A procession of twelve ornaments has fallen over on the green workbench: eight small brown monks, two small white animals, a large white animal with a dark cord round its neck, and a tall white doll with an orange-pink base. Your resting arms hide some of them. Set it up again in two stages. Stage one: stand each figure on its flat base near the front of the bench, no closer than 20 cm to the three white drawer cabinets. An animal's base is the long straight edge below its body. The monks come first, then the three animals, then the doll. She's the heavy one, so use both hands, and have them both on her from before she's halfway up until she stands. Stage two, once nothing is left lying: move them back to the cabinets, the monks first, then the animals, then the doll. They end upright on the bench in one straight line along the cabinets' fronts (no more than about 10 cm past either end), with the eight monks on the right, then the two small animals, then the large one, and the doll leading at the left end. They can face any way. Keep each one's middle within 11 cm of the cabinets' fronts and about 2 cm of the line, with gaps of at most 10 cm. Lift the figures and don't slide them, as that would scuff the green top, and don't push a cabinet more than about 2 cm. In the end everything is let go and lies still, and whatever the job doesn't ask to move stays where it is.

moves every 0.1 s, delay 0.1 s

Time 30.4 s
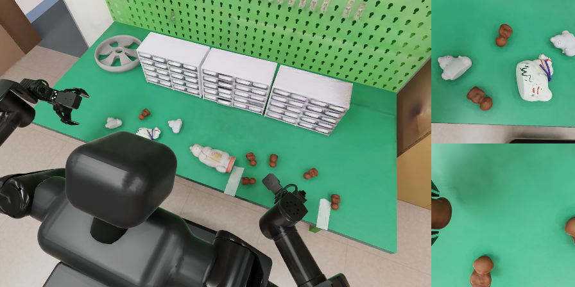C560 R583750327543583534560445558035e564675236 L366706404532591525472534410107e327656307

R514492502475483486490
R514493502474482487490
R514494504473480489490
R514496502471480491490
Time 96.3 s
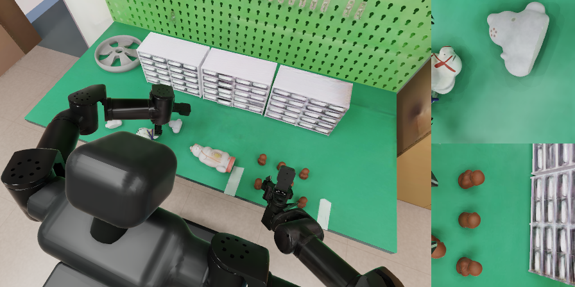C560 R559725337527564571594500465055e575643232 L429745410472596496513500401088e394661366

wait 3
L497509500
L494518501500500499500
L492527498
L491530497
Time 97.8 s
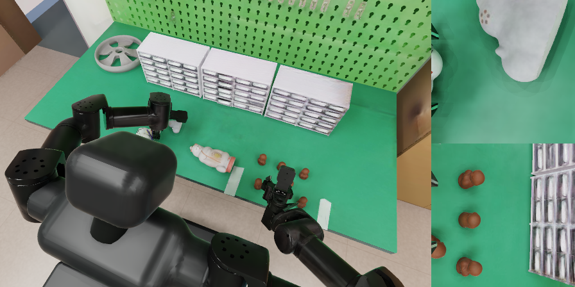C560 R559725337527564571594500465055e575643232 L425758410473596497512500401063e394668363

L501500499500500500460
L501500499500500500460
L501493500
L500486500
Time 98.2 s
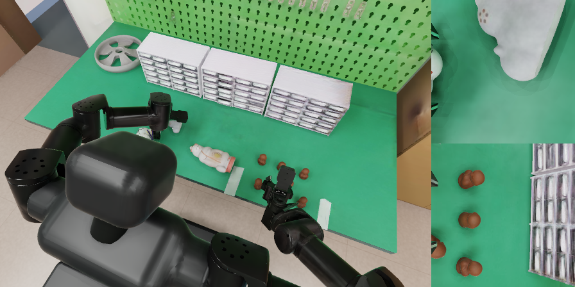C560 R559725337527564571594500465055e575643232 L425758410472596497512500401063e394668363

L499482502
L498481502
L499488502
L499495502
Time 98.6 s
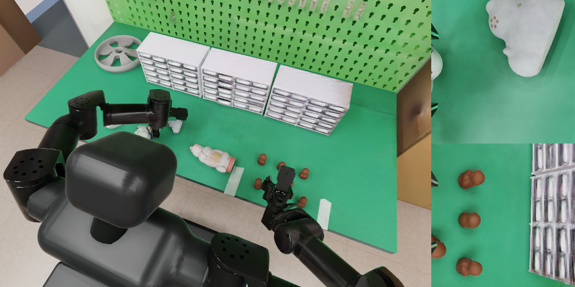C560 R559725337527564571594500465055e575643232 L425752410473596497512500401063e392665364

L498499501
L498499501
L498499501
L498499501
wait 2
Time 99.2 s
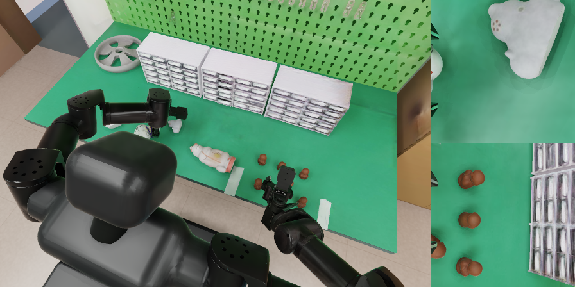C560 R559725337527564571594500465055e575643232 L425752410473596497512500401063e390664364

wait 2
L498495501502499495490
L497489502504497490490
L494482503506494482490
L495478503508492476490
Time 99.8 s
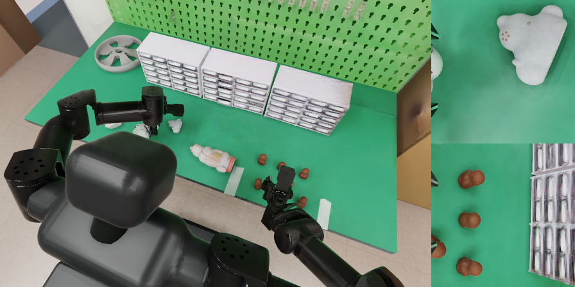C560 R559725337527564571594500465055e575643232 L424747411486599502516504401063e380665361

L491478504508491473490
L492481503507492473490
L489485503506491473490
L490487503506492473490
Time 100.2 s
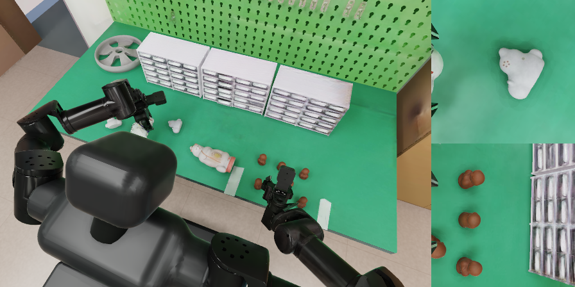C560 R559725337527564571594500465055e575643232 L423738414525596514530506405063e359669349

L487489504505492474490
L486492502503492474490
L485496503502492474490
L483500504502492474490
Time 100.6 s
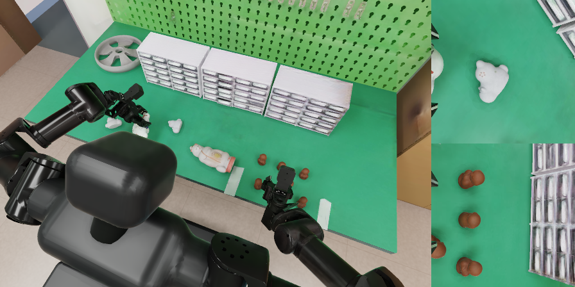C560 R559725337527564571594500465055e575643232 L420732416559577524540498408063e345672334

L484503503501493474490
L485505502500494473490e497517476
L487507502499495472490e508525481
L487509503499496473490
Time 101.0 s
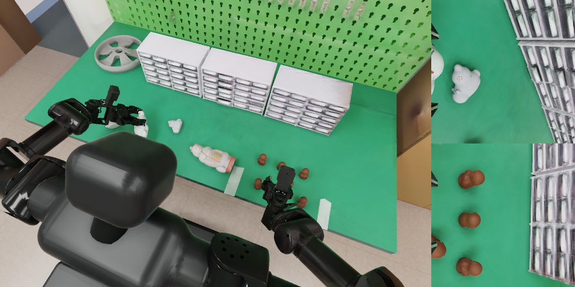C560 R559725337527564571594500465055e575643232 L415732417583548529542483411063e344678325

L490512505499496475490
L492515506499497478490
L496517506499498486490
L499519505500498494490
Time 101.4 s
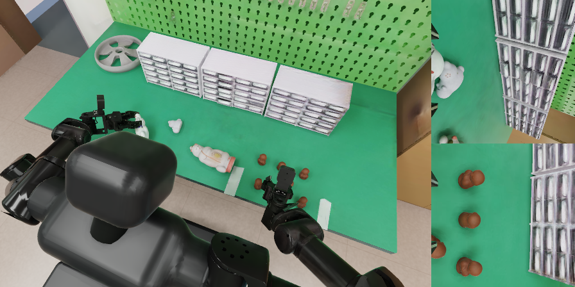C560 R559725337527564571594500465055e575643232 L412738418592522531537469412063e352688323

L501511503
L501507501
L501502501
hold
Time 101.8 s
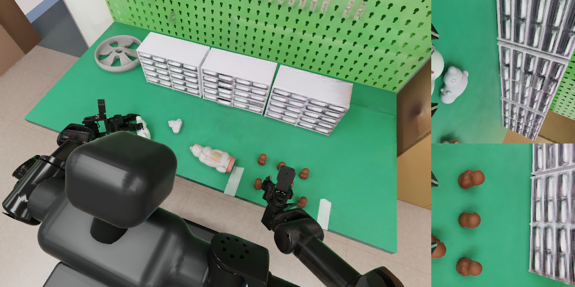C560 R559725337527564571594500465055e575643232 L412741419593520532537470412063e357691325

hold
hold
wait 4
L500500500499500500524
L500500500499500500524
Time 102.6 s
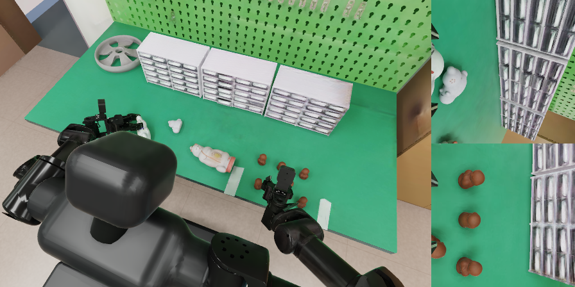C560 R559725337527564571594500465055e575643232 L412741419593520532537469412065e357691325

L500500500500500500520
L500499500500500500507
hold
hold
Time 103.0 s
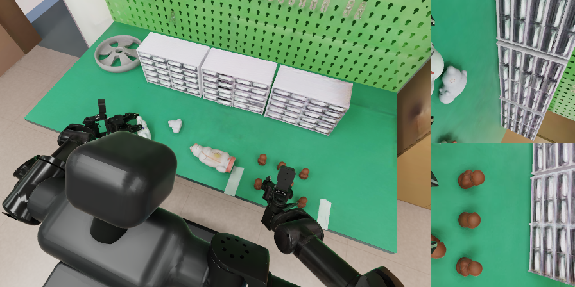C560 R559725337527564571594500465055e575643232 L412741419593520532537469412086e356691324

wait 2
L492496497
L485492495
L478485493501501502500
L476480491501502504500
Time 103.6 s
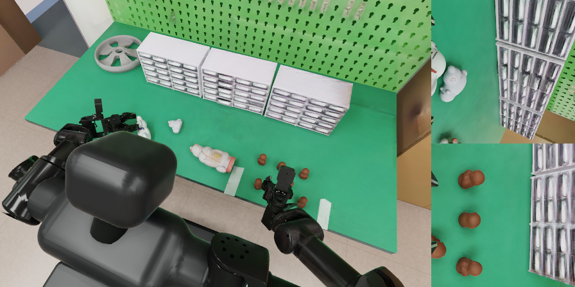C560 R559725337527564571594500465055e575643232 L407738417593520532537469412086e353688324

L500480497505509513520
L525484503507515521520
L545487509509521524514
L551495512510523525500
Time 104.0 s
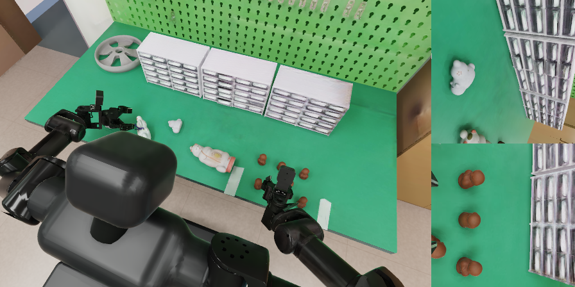C560 R559725337527564571594500465055e575643232 L413733418588544517525485404106e350682329

L555505514509525522500
L556512514508527521500
L554522514506525518500
L551525514505523514500
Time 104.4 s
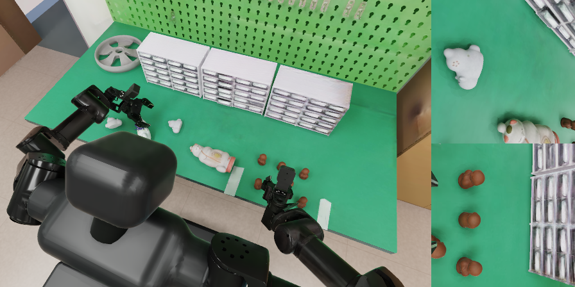C560 R559725337527564571594500465055e575643232 L433741422571570493490499400106e365680345

L536522508502514509500
L525514504501507504500
L509508502501503502500
L504503500
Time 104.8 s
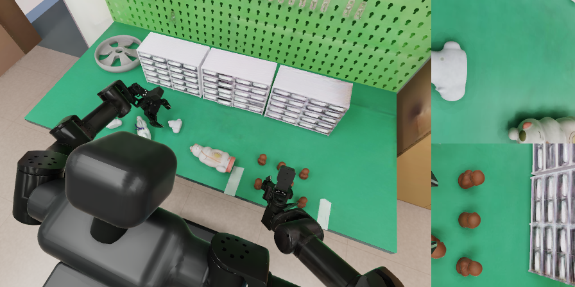C560 R559725337527564571594500465055e575643232 L443748423563577485476500403106e382679354

hold
hold
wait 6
L507507498
L513514497
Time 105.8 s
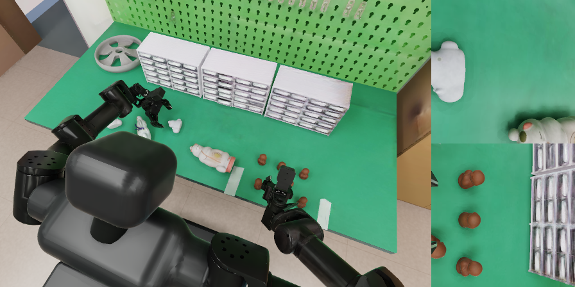C560 R559725337527564571594500465055e575643232 L444749424562577485476500403106e385679355

L519521494499501500500
L521525495
L517519496
L511511498
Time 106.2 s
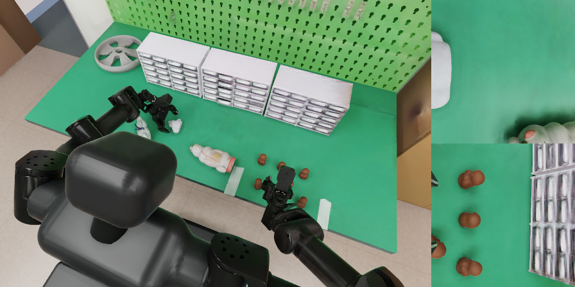C560 R559725337527564571594500465055e575643232 L452758421562577483475499403106e394680356

L505505500
L503503500
L501501501500500500460
L500500501500500500460
